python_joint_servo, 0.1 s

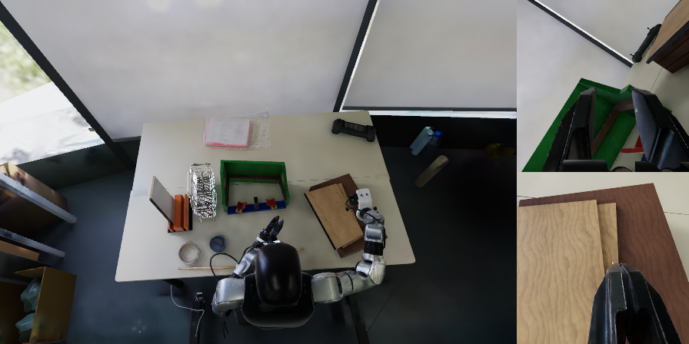R joints -21 -61 -13 10 37 56 35, 345 -331 110, 76 15 -63, 18 -98 -2, 0. L joints 0 15 -34 -14 53 -8 8, 267 -32 122, 76 -61 21, -17 -50 -85, 29. Camera -99 42 1175, 49 0 -87, -3 -100 -2
right.servo_j([-0.360, -1.070, -0.225, 0.177, 0.642, 0.976, 0.604])
right.gripper.move(0.000)
left.servo_j([0.003, 0.255, -0.598, -0.248, 0.929, -0.133, 0.145])
left.gripper.move(0.029)

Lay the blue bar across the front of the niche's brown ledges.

left.servo_j([-0.047, 0.226, -0.675, -0.179, 1.032, -0.125, 0.151])
left.gripper.move(0.030)
